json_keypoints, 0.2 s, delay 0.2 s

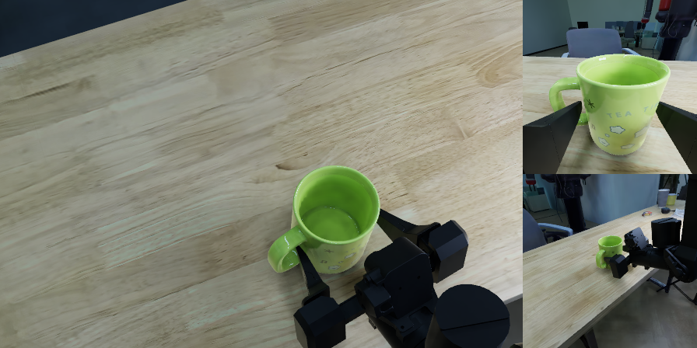R 486 -46 50, 96 14 -22, 14 -99 -1, 86. Camera 273 132 721, 41 -17 -89, -38 -92 0
{"arm": {"points": [370.3, -62.2, 76.8, 478.6, 6.9, 50.3, 493.5, -98.0, 49.5]}}

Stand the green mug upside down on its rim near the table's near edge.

{"arm": {"points": [390.7, -59.6, 70.4, 500.2, 7.4, 48.3, 514.6, -92.7, 47.4]}}
